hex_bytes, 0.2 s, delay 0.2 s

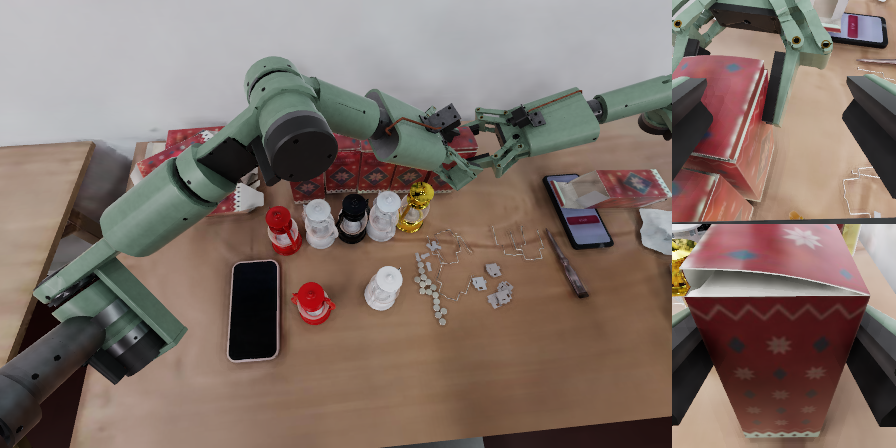R 222 446 361, -92 38 -7, -8 1 100, 57. L 204 398 317, 79 57 23, 29 -1 -96, 63. Camera 551, 0 90 43, 100 0 0

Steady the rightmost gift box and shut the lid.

80080080080080080061D80D7FC7FC8068098022F6
